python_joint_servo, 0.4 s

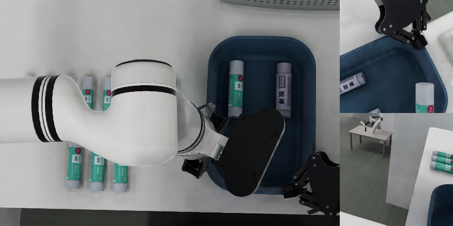R joints 9 98 -115 -68 -81 -74 59, 175 -82 64, -15 81 -57, 95 28 14, 2. L joints -62 -99 139 100 116 81 -150, 229 29 109, 0 -15 -99, -89 45 -6, 22. Camera 140 -2 903, 18 12 -98, 2 -99 -12
right.servo_j([0.159, 1.714, -2.000, -1.185, -1.412, -1.298, 1.032])
right.gripper.move(0.002)
left.servo_j([-1.076, -1.729, 2.433, 1.741, 2.018, 1.412, -2.624])
left.gripper.move(0.022)

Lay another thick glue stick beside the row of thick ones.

right.gripper.move(0.000)
left.servo_j([-0.972, -1.719, 2.381, 1.828, 2.079, 1.511, -2.911])
left.gripper.move(0.000)
